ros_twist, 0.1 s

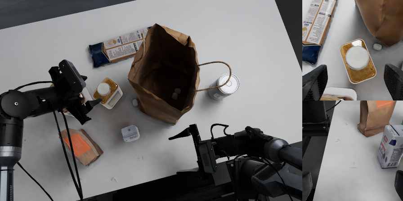R 126 -59 113, 4 92 -40, 100 -4 2, 98. L 368 140 206, 22 -54 -82, -95 -32 -4, 69. Camera 204 15 791, 16 -6 -99, -25 -97 2

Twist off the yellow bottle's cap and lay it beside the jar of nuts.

right_twist: {linear: {x: -0.008, y: -0.004, z: 0.002}, angular: {x: 0.00, y: 0.00, z: 0.00}}
right_gripper: {position: 0.099}
left_twist: {linear: {x: 0.000, y: 0.000, z: 0.000}, angular: {x: -0.01, y: 0.02, z: 0.03}}
left_gripper: {position: 0.070}
